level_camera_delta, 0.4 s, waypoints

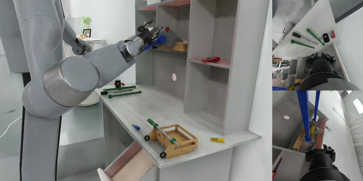R 88 -17 981, 46 -37 81, -59 -80 -3, 45. L -149 280 1412, 83 56 -8, 20 -14 97, 18. Camera 410, 0 28 96, 100 0 0

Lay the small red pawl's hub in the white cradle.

R500500500500500500499 L457591602484455502501
